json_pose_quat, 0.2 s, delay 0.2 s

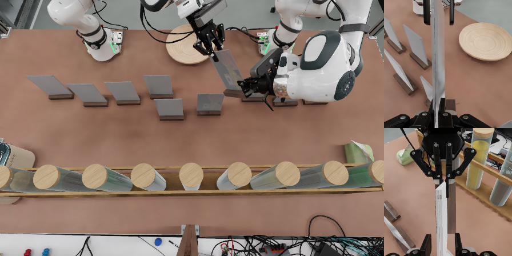R 354 114 419, 49 51 -71, 72 -69 0, 32. L 436 202 370, -49 -51 -71, -72 69 0, 7. Camera 874 19 1046, -35 0 -94, -1 100 0
{"right": {"position": [0.354, 0.114, 0.419], "rotation": [0.150, -0.851, -0.361, -0.351], "gripper": 0.032}, "left": {"position": [0.436, 0.202, 0.370], "rotation": [0.351, 0.362, -0.851, 0.150], "gripper": 0.007}}

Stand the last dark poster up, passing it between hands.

{"right": {"position": [0.358, 0.119, 0.421], "rotation": [0.151, -0.850, -0.360, -0.353], "gripper": 0.000}, "left": {"position": [0.436, 0.202, 0.371], "rotation": [0.350, 0.362, -0.851, 0.150], "gripper": 0.000}}
